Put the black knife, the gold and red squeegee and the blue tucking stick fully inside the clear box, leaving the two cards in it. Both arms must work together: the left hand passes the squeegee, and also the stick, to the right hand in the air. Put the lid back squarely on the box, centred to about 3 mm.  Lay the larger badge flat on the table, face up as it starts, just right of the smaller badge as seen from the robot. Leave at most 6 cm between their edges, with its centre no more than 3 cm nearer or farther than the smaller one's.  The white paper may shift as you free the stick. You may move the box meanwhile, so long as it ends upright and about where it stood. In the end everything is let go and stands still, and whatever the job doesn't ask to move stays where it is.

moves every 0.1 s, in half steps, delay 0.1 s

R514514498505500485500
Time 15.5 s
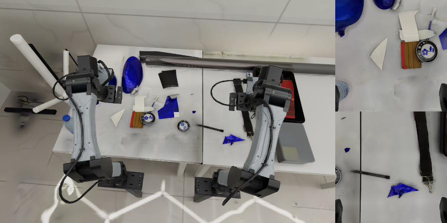C560 R578661347502589545600500496098 L438662358504589546600500491098

R528528493510498469500
R539540487514498456493
R546530490520496447493
R553520500525496441492
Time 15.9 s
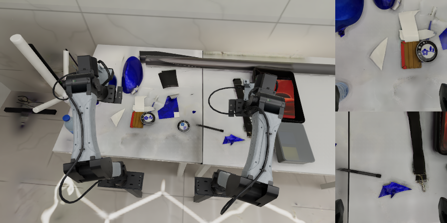C560 R581669344512589545599489496094 L438662358504589546600500491098

R557518504526498439495
R559520505524502438493
R561518506521504439495
R564516505522508438493
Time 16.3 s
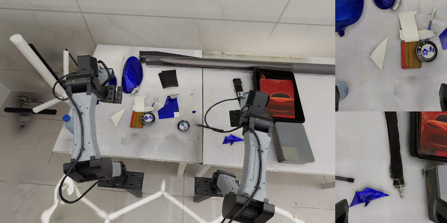C560 R588677342533579552593464496085 L438662358504589546600500491098

R566514504522508438500
R565516502515514439493
R566512500512518440495
R568510501510522441493
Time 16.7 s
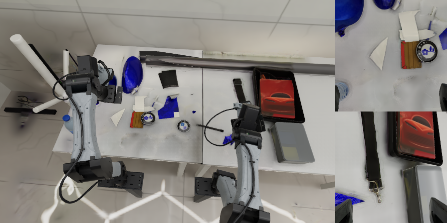C560 R596686340554566553580441492076 L438662358504589546600500491098

R567514493508524440495
R566512491502528444493
R567508489498532446495
R564508490492534450493
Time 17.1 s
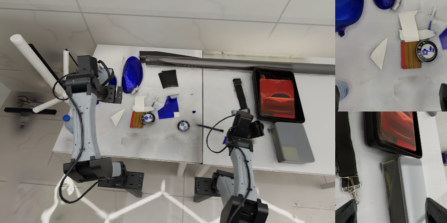C560 R605695338573552544562422488068 L438662358504589546600500491098

R562514485489534453495
R561514482484536458493
R558514480484538459495
R545496483493530468500
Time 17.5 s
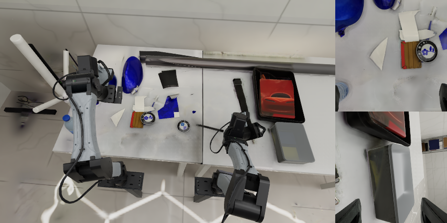C560 R612703337587541528544411493059 L438662358504589546600500491098

R540496481493530472500
R536494479494528475500
R535504481490528478500
R525498483493522481500
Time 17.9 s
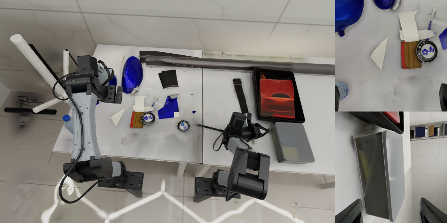C560 R618706335594532514533406496058 L438662358504589546600500491098

R523492484497520483492
R520492485496520485492
R520498485493520486500
R517500486492518488500
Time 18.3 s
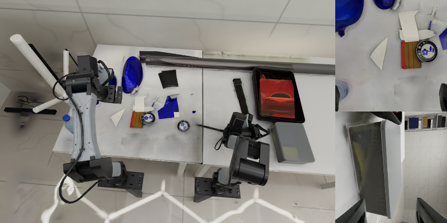C560 R620709334596527506527404499051 L438662358504589546600500491098

R518494489497516488500
R519492491497516488500
R519492493497516488500
R513488495501512489500
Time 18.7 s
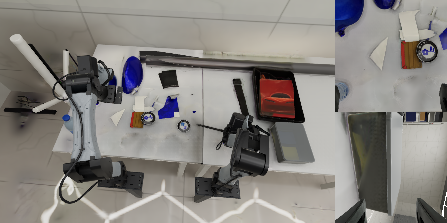C560 R622711332597524499524403503051 L438662358504589546600500491098

R509484495502510492500
R507482494503508493500
R507486494503508495500
R507488494503508495500
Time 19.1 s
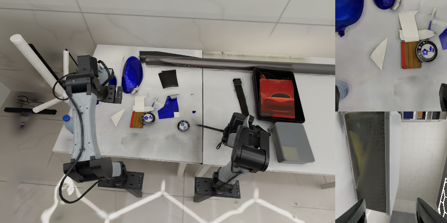C560 R623711332598522497522402503051 L438662358504589546600500491098

R504490495502506496500
R503494497
hold
hold
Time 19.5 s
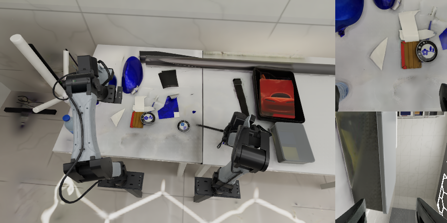C560 R624709332598520495520402501051 L438662358504589546600500491098

hold
hold
R528508497500500500495
R552514493500500500495
R564518494
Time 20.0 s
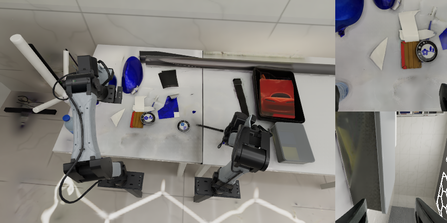C560 R626710330598519492520402502048 L438662358504589546600500491098

R543510507502492501500
R534504518504488500494
R530502521506488501494
R533506515504490500500
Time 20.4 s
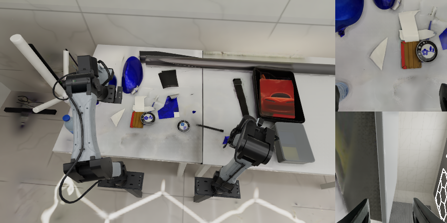C560 R634712328597519489520402502042 L438662358504589546600500491098

R529506513504490500500
R522504515504488500500
R519502515504488500500
R518502517504490500500
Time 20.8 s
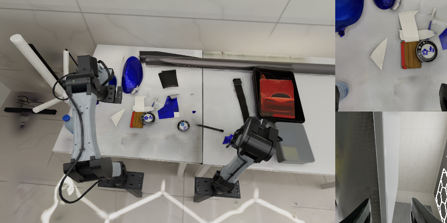C560 R638713327597519489520402502041 L438662358504589546600500491098

R518504517504490502500
R517506515502490501500
R512506512502490501500
R505506513502490501500
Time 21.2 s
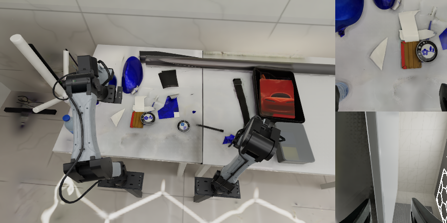C560 R641713327598519490519402502041 L438662358504589546600500491098

R502504514502490501500
R500502513504492502500
R500502513504492502500
R499504513504492502500
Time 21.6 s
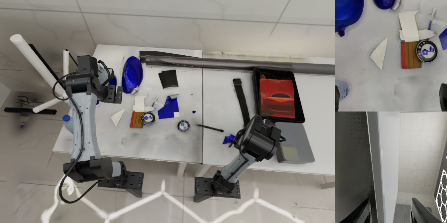C560 R642713328598519491519402502041 L438662358504589546600500491098

R499502511502494501500
R499502506
R500502504
hold
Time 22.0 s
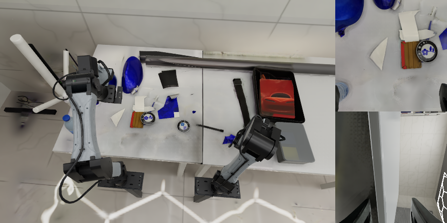C560 R642714329598520493520402502041 L438662358504589546600500491098

hold
hold
hold
hold
R498500499500500500487
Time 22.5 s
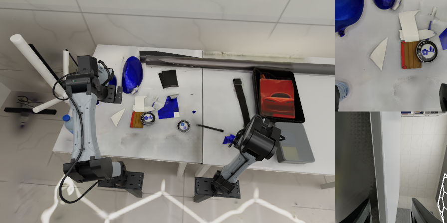C560 R642714329598520494520402501041 L438662358504589546600500491098

R496498500500500500487
R496498500500500500465
R496498498500500500472
R499498497500500500489
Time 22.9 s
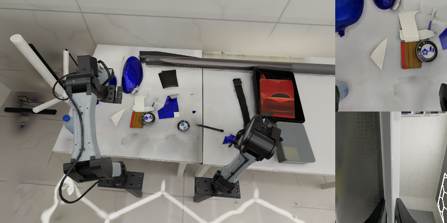C560 R642714329598520494520402501009 L438662358504589546600500491098

R499500497500500500493
R497500497500500500493
R496500498500500500493
R494470499
R490442498
R482440525500496500493
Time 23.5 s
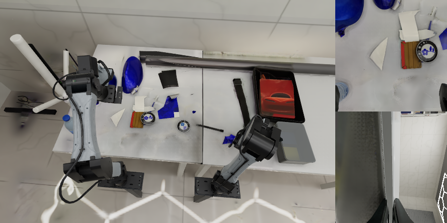C560 R642713329598520494520402502008 L438662358504589546600500491098

R474450556503492499493
R477480560497492501493
R476496562497492503493
R479502561495496502493
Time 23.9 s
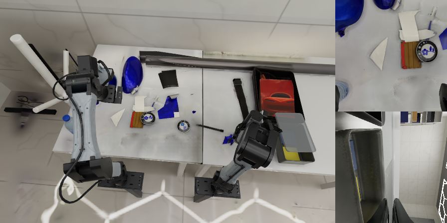C560 R639705338598519501519402500008 L438662358504589546600500491098

R478504567497496501493
R476502575498494499493
R475500574500494500493
R476498571500494500493
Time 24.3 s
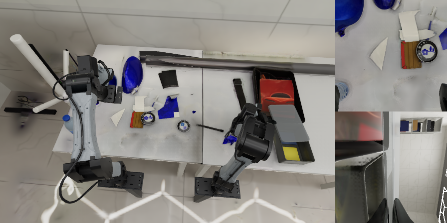C560 R635705350598520507519402503008 L438662358504589546600500491098

R475496574501494498493
R476498575499494497493
R477500573498494499493
R475500574498494499493
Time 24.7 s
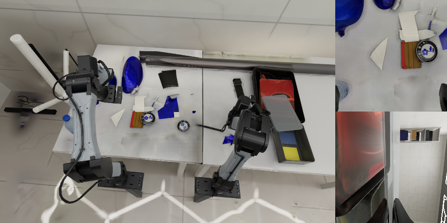C560 R631705364597519514519402503008 L438662358504589546600500491098

R475496574499494497493
R475498572499494497493
R475502574498492499493
R477500569496494498493
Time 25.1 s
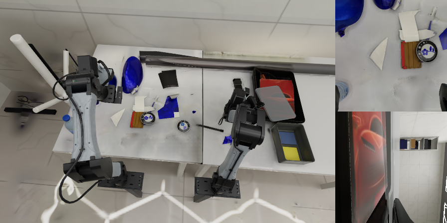C560 R627705377596518521518402503008 L438662358504589546600500491098

R480500563496494498493
R483500552496494498493
R487514534495496497493
R492522523
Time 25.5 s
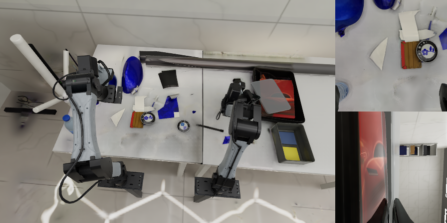C560 R624705386595518525517402503008 L438662358504589546600500491098

R492526518
R492520516
R492510518
R494504517
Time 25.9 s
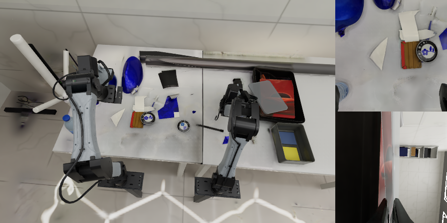C560 R623710388595519525518402507008 L438662358504589546600500491098

R494506517505500498493
R495508515
R494506513
R495500511
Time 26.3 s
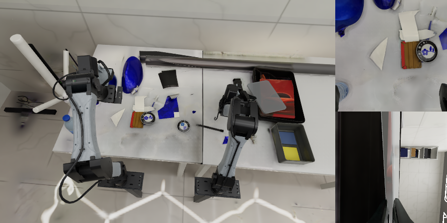C560 R623712390595519526518402506008 L438662358504589546600500491098

R495498506
R495498506
R495498506
R496498505
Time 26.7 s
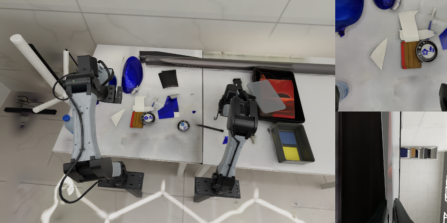C560 R623712391595518526517402506008 L438662358504589546600500491098

hold
hold
R503498499
hold
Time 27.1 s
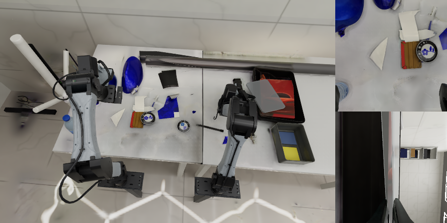C560 R622712391595518526517402505008 L438662358504589546600500491098

hold
hold
hold
R501500498498500499537
R501500498500500500537
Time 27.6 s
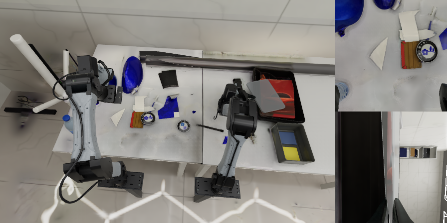C560 R623712391595517526517402505012 L438662358504589546600500491098

R501500498498498499527
hold
hold
R501504498
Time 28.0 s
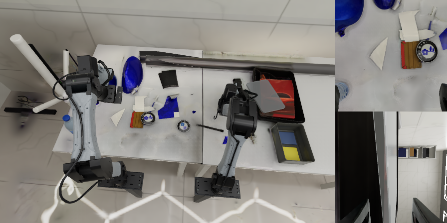C560 R623711391595517526516401504043 L438662358504589546600500491098

R472502489 L506512501503504499500
R443500480 L514526502504510500500
R429496476499500502500 L517530501505510498500
R427484473492492507500 L524528505510516498500
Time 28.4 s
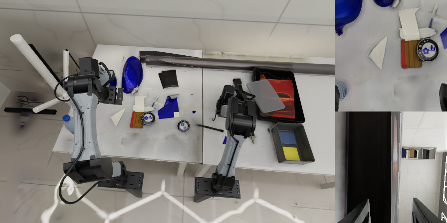C560 R618714390595518527516402508043 L438666357505590544600500491098

R437472469486484511500 L529526509516518499500
R450474461478478514500 L533532509517522497500
R452488465472472518500 L535534510517524497500
R447504471467466520500 L534532513519524498500
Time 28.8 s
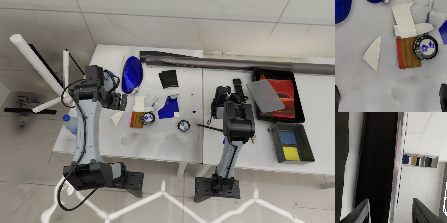C560 R609711386592524532519403517043 L441673357508589545599499484098

R444516470461464522500 L535532516519524498500
R439518470462462524500 L535532516520524496500
R438518467461462526500 L535530516520524496500
R437518464461462526495 L536530517520524496500
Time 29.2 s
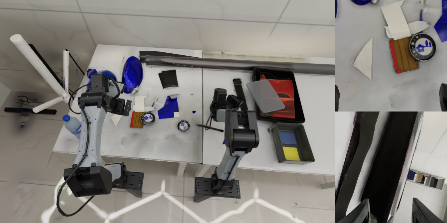C560 R601711382583537542524409535043 L445682357513587547597499475098

R436522462461462528495 L537530515520524496500
R434526456458462529495 L537530515520524496500
R433528454457462531500 L537530515520524496500
R430528450456464533500 L536530517520524496500
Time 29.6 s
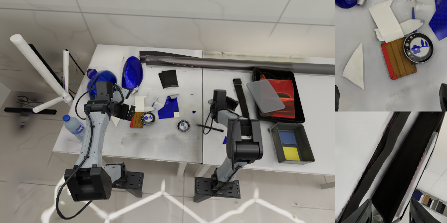C560 R594712379570553548527419552038 L449690358519585549594499466098

R429526448456464533500 L536530517520524496500
R427524449456466533500 L536530517520524494500
R426516450458468534500 L537530515522524495500
R427508453459470536500 L539528516522526495500
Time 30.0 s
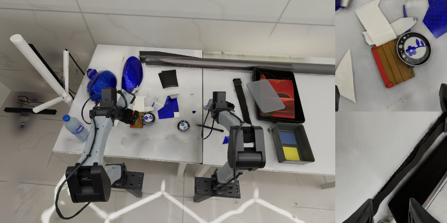C560 R585716373554571545528435570037 L453699359524583551590500457098

R429508449458472538500 L539526516522526495500
R430508446456474537494 L538526518522526495500
R428508441456476539494 L539528516520524494500
R429508439454478538500 L539532516520524496500
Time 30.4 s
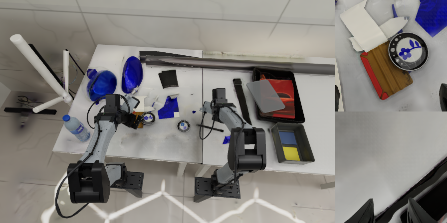C560 R577717369537585537528452583034 L457706359530580553586501449098

R428510436451480539500 L539534516518524495500
R432514438450484536500 L537534515516524494500
R439520437449486534500 L533530515516522494500
R447518438453488529500 L531520514515520496500
